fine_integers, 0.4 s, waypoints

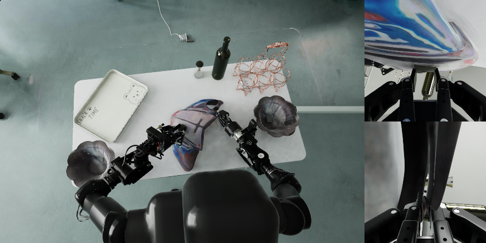R 479 -148 66, 86 46 -20, 19 6 98, 10. L 388 40 99, 58 -68 -44, 64 72 -27, 33. Camera 74 49 1166, 31 -1 -95, -8 -100 -1
47937,-14816,6552,10816,17294,14509,973,38760,3965,9916,5751,20273,-7247,3284

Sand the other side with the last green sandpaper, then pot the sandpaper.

47467,-14917,5682,10914,17549,14346,0,37691,2196,10513,6457,20158,-7036,0
